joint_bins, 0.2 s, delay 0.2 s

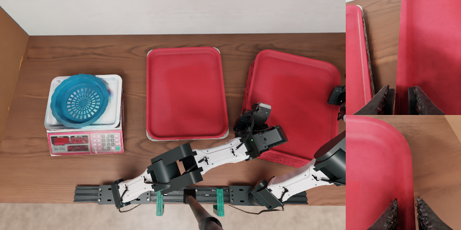R joints -45 113 74 -3 -17 -26, 401 -592 118, 70 -30 -65, -27 -95 15, 14. L joints -72 130 100 -22 -47 -34, 302 -221 124, 84 -14 -53, -26 -95 -16, 12. Camera 32 45 916, 31 2 -95, 1 -100 -2

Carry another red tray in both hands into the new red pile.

126 129 130 138 124 134 31 127 127 129 125 127 124 32
